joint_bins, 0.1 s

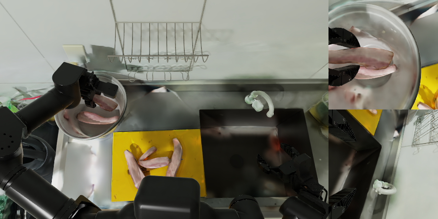R joints 36 -10 -58 -140 -8 42 70, 277 -433 171, 77 32 -55, 39 -92 1, 105. L joints 64 129 53 -96 17 20 -68, 504 304 167, 2 3 -100, -95 30 -1, 43. Camera 70 20 1239, 34 -2 -94, -1 -100 2

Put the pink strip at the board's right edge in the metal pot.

128 128 128 128 128 128 128 255 135 130 127 131 128 127 134 0
